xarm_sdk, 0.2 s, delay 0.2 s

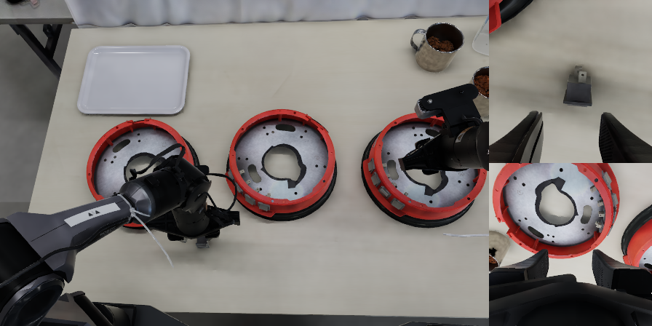R 305 -260 192, 36 2 -93, -28 96 -9, 50. L 174 155 73, -12 8 -99, 13 -99 -9, 40. Camera 0 1 853, 38 8 -92, 6 -100 -7
right.set_servo_cartesian([305.1, -260.2, 191.7, -174.8, 20.4, -161.7])
right.set_gripper_position(423)
left.set_servo_cartesian([173.5, 154.6, 72.7, -174.7, 6.2, 8.1])
left.set_gripper_position(340)

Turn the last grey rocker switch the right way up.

right.set_servo_cartesian([305.1, -260.1, 191.7, -174.8, 20.3, -161.7])
right.set_gripper_position(429)
left.set_servo_cartesian([155.6, 146.3, 70.7, -177.8, -11.9, 8.1])
left.set_gripper_position(371)
